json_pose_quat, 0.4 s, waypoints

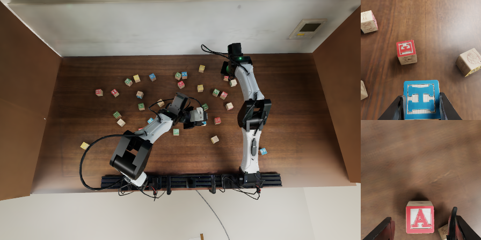R 591 -236 67, 39 -11 -91, -27 -96 0, 47. L 290 -54 97, 1 -79 -61, -100 -1 0, 28. Camera 38 53 933, 30 0 -95, -1 -100 0
{"right": {"position": [0.591, -0.236, 0.067], "rotation": [0.030, 0.968, -0.134, 0.208], "gripper": 0.047}, "left": {"position": [0.290, -0.054, 0.097], "rotation": [0.308, 0.639, -0.631, 0.315], "gripper": 0.028}}

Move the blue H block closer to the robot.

{"right": {"position": [0.591, -0.236, 0.053], "rotation": [0.029, 0.971, -0.129, 0.199], "gripper": 0.046}, "left": {"position": [0.292, -0.052, 0.077], "rotation": [0.303, 0.652, -0.624, 0.306], "gripper": 0.000}}
